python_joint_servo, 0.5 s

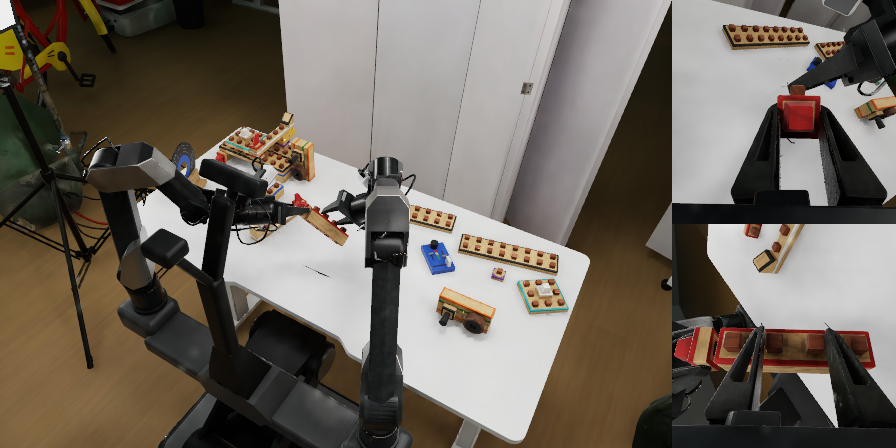R joints 28 127 -100 36 46 18, 347 -12 156, -5 78 -62, 36 -57 -74, 45. L joints -53 96 -36 -38 21 -36, 286 47 200, 82 -47 -32, -32 -84 43, 31. Camera -457 -517 1042, 61 38 -69, 53 -85 0
right.servo_j([0.485, 2.221, -1.752, 0.637, 0.801, 0.322])
right.gripper.move(0.045)
left.servo_j([-0.925, 1.672, -0.633, -0.659, 0.374, -0.630])
left.gripper.move(0.031)

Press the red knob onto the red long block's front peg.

right.servo_j([0.484, 2.223, -1.747, 0.638, 0.790, 0.321])
right.gripper.move(0.000)
left.servo_j([-0.930, 1.674, -0.627, -0.686, 0.397, -0.639])
left.gripper.move(0.000)
